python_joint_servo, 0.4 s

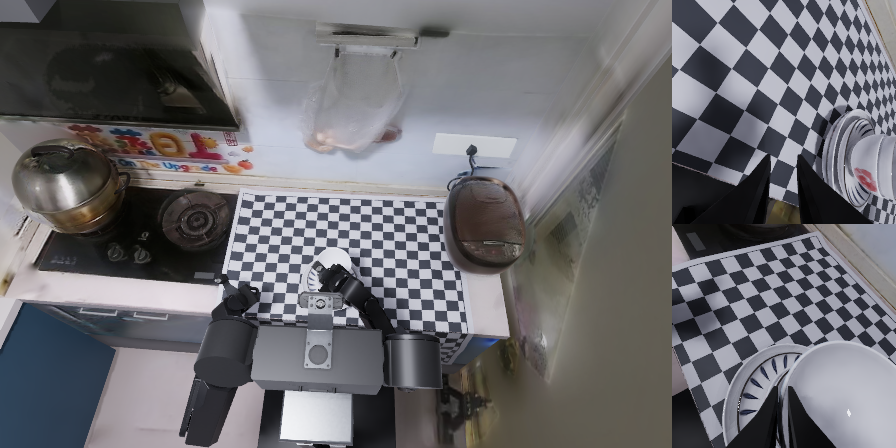R joints -8 7 33 -126 -12 19 76, 318 30 194, 54 56 -63, 81 -55 21, 7. L joints -19 -18 3 135 49 47 -61, 275 251 124, 65 -24 -72, 40 -69 60, 19. Camera -192 -45 1345, 52 3 -85, 6 -100 0
right.servo_j([-0.135, 0.120, 0.577, -2.192, -0.211, 0.337, 1.325])
right.gripper.move(0.007)
left.servo_j([-0.340, -0.322, 0.046, 2.362, 0.848, 0.818, -1.065])
left.gripper.move(0.019)

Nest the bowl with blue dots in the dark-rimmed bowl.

right.servo_j([-0.098, 0.149, 0.593, -2.081, -0.152, 0.353, 1.189])
right.gripper.move(0.000)
left.gripper.move(0.020)
